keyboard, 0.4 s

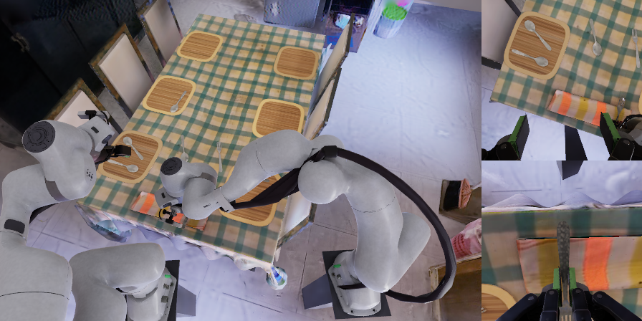R -228 1071 392, -2 100 -9, -96 0 28, 11. L -425 760 480, -2 90 44, 100 -1 6, 88. Camera 1134, -1 86 51, 100 1 0

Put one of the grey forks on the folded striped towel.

R> a2 f25 s5 x11
